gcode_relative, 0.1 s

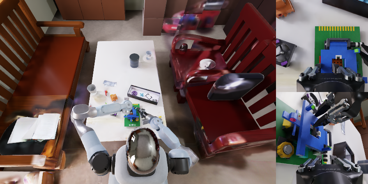R 533 -7 75, 71 49 -51, 59 -1 81, 21. L 494 89 71, 23 -1 -97, -1 -100 0, 30. Camera -90 32 1383, 53 -3 -85, -3 -100 2

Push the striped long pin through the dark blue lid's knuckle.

T1 G91 G1 X2.1 Y1.0 Z-1.5 A0.0 B0.0 C0.0 S22.3
T2 G91 G1 X0.0 Y0.0 Z0.0 A0.0 B0.0 C0.0 S0.0
